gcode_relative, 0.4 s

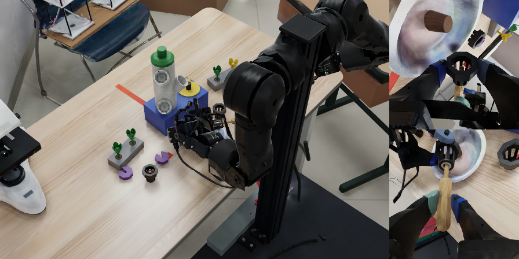R 173 -78 97, 35 68 -65, 50 -72 -48, 16. L 236 -12 69, 24 -73 -63, 63 -38 68, 40. Camera -372 735 1126, 45 -50 -74, -74 -67 0

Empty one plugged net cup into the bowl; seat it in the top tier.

T1 G91 G1 X7.4 Y7.3 Z-2.6 A0.0 B0.0 C0.0 S0.0
T2 G91 G1 X0.0 Y0.0 Z0.0 A0.0 B0.0 C0.0 S0.0
